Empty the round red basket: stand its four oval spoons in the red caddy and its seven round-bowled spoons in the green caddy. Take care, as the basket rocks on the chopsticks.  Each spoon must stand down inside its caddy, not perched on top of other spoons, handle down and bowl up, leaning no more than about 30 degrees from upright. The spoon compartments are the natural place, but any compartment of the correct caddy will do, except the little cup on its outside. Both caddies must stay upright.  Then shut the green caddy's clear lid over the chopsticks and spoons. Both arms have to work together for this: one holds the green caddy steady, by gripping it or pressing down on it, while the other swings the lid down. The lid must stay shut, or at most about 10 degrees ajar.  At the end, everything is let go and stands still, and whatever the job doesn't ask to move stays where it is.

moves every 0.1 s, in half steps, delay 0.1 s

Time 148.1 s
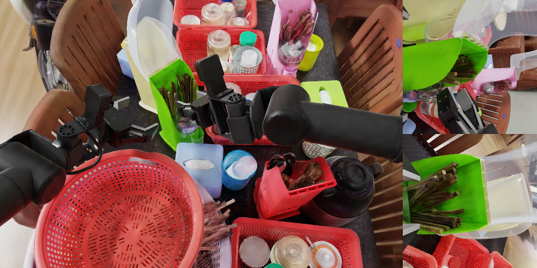C561 R493667369450559563583511555056e598616302 L468669360564540565571500430102e413605254

R512412529484548537511e496536481 L520516521
R508414528479548540500 L538532541
R505412532475546540500 L548536543498500500500
R503416531471542539500 L539532539
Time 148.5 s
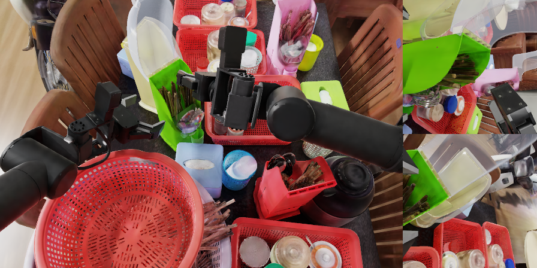C561 R496649375460556572590540519069e597621300 L473673365564541565571500430102e418608258

R501414533467538540500 L530524531
R501416533462534541500 L527518524
R499412534460528542500 L518510518
R495414532460522544500e452494514 L513506513
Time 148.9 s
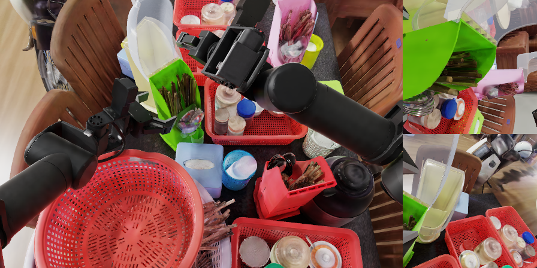C561 R497634380461564566575564482069e589622301 L479678371564541565572500430102e427612263

R494416529459516546500e454492513 L507502508500500498487
R490422526458510550500 L505500503500500498487
R488426526460506553500 L503498503500500500481
R483430521460502553500 L504496501500500500488
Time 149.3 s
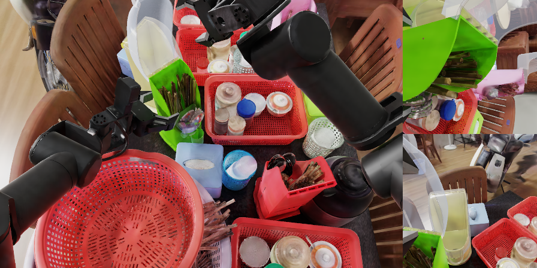C561 R494618385444566549548575454069e580620304 L479679372564541565572499430090e430613264

R475440519462498553500 L504496501500500500483
R469444518463496555500 L502496502500500500488
R457464517471496547500 L500498502500500500491
R449480518477496538500e468484507 L500498502500500500491
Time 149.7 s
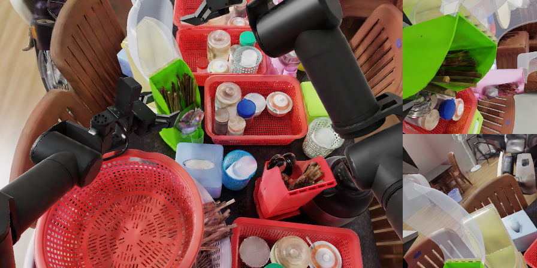C561 R489608387422553532523573436069e574618306 L480678372564541565572499430080e430613264

R452496512487498520500e476482507 L500498502500500500491
R464508513
R477502503
R492500500
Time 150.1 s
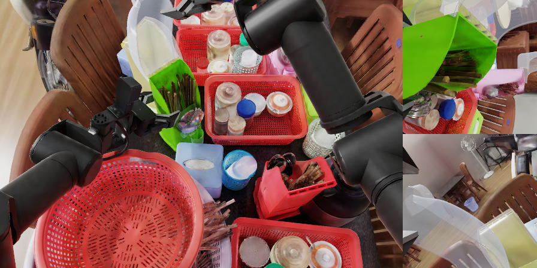C561 R480607390413543526512569429069e568615307 L480678372564541565572499430079e430613264

hold
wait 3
R480506508
R461516512502498500500
R448522511
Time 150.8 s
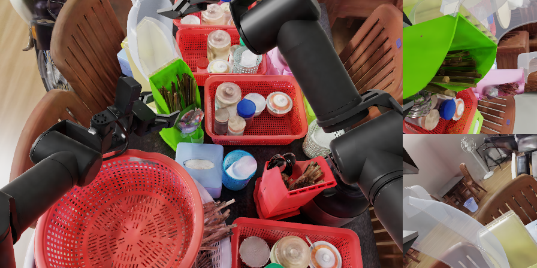C561 R476608392413542526512569429069e565614307 L480678372564541565572499430079e430613264

R448524515
R457518511
R468514507
R480510506
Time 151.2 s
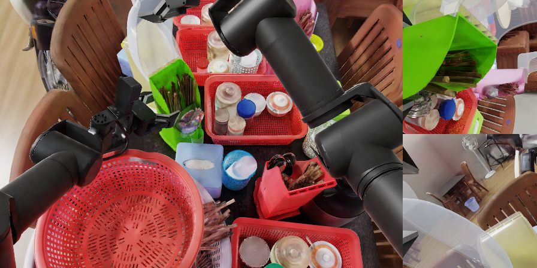C561 R467612394413542526513570429069e559609308 L480678372564541565572499430079e430613264

R487506503
R497500495e514502503
R505498487502500502500e524514501
R517498479504498501500
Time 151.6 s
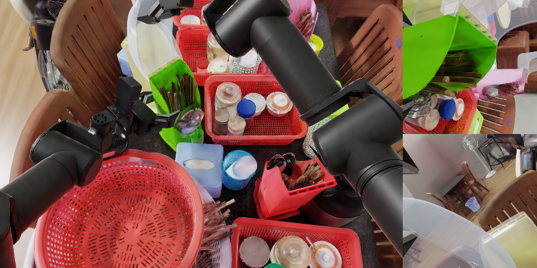C561 R465612394413541526512570429069e558608308 L480678372564541565572499430079e430613264

R521502470
R527500459502494500500
R533500450502492502500
R545508442502492500500
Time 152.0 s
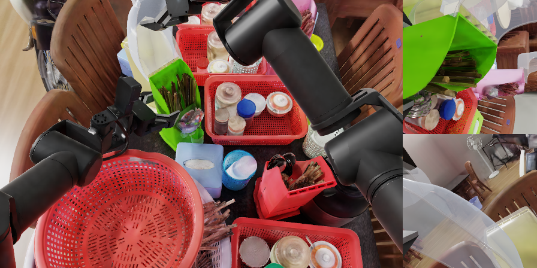C561 R468612388412541525514571431069e564614307 L480678372564541565572499430079e430613264

R551512433504490499500
R558526423507486497500
R564538414507482497500e556566449
R565548418509480498500e549564443
